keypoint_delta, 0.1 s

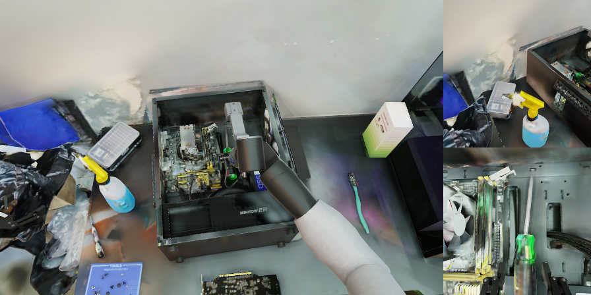R 24 809 432, -16 90 42, 98 11 14, 46. L -401 583 203, 28 58 77, 94 2 -35, 70. Camera 878, 0 86 50, 100 0 0

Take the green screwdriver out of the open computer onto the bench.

R499509502499502498508501498
